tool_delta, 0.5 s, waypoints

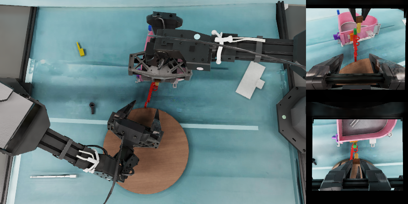R 42 696 267, 1 100 3, 100 0 -8, 17. L 9 762 199, 35 27 90, 93 1 -36, 64. Camera 815, 4 96 27, 100 -4 0

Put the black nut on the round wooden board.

R503497511500499500483 L500500500500500500501
